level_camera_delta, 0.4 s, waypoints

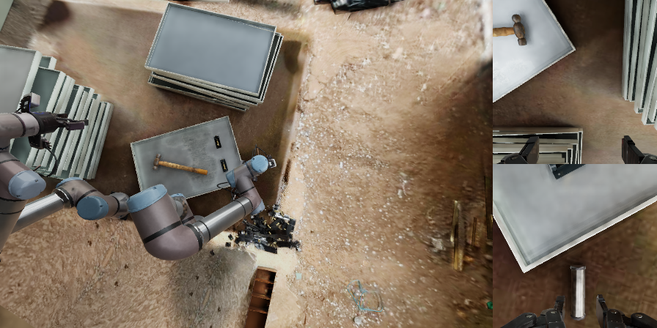R 59 1164 120, 1 100 0, 22 0 98, 38. L -693 801 296, 13 89 43, -96 0 29, 88. Camera 1211, 0 99 13, 100 0 0

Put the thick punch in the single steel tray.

R492525498500500500501
